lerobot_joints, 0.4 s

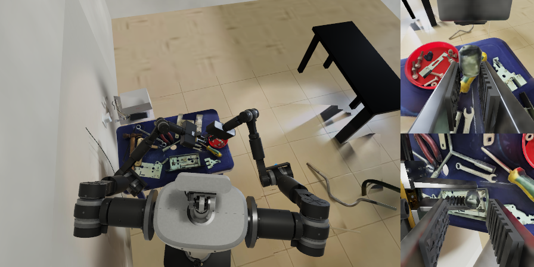R joints -55 94 72 -89 43 106 36, 504 -19 171, -1 58 -82, 0 -82 -58, 31. L joints -113 -93 129 -98 -51 77 42, 504 14 131, 0 -82 -58, -100 1 0, 15. Camera -171 3 1401, 49 2 -87, 7 -100 2
{"right_j1.pos": -54.8, "right_j2.pos": 93.6, "right_j3.pos": 71.9, "right_j4.pos": -88.8, "right_j5.pos": 43.1, "right_j6.pos": 105.9, "right_j7.pos": 36.4, "right_grip.pos": 39, "left_j1.pos": -112.5, "left_j2.pos": -92.6, "left_j3.pos": 128.7, "left_j4.pos": -98.5, "left_j5.pos": -51.3, "left_j6.pos": 76.8, "left_j7.pos": 42.1, "left_grip.pos": 19}

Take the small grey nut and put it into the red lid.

{"right_j1.pos": -54.8, "right_j2.pos": 93.6, "right_j3.pos": 71.9, "right_j4.pos": -88.8, "right_j5.pos": 43.1, "right_j6.pos": 105.9, "right_j7.pos": 36.4, "right_grip.pos": 40, "left_j1.pos": -113.5, "left_j2.pos": -93.0, "left_j3.pos": 129.2, "left_j4.pos": -99.2, "left_j5.pos": -51.2, "left_j6.pos": 77.5, "left_j7.pos": 40.4, "left_grip.pos": 12}
